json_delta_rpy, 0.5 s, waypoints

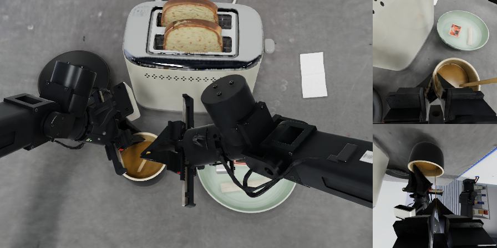R 223 77 146, 4 85 -52, -99 -1 -10, 1. L 297 109 54, 21 -58 -79, -93 -36 1, 10. Camera -4 1 703, 45 2 -89, 2 -100 -1

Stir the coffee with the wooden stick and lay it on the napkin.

{"right": {"position": {"x": 15.5, "y": 6.9, "z": -1.7}, "rotation": {"roll": 1.7, "pitch": -5.1, "yaw": -1.3}, "grip": 0.00}, "left": {"grip": 0.00}}
